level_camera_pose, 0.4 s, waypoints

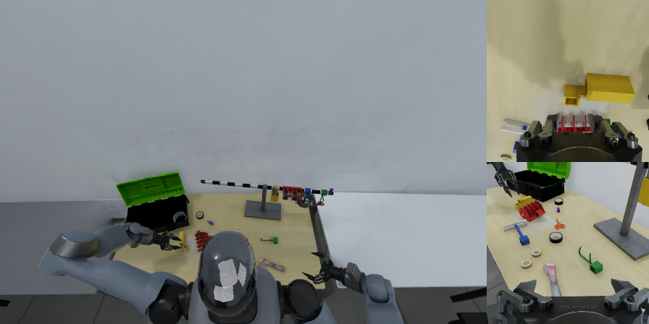R 270 1040 296, -67 57 47, 57 0 82, 103. L -397 1161 436, 61 78 12, -23 3 97, 43. Camera 1242, -2 74 68, 100 3 0
R567760324433557547557500582103 L401790359561578512477503597043

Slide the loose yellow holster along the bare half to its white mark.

L399791358563577510484500599043
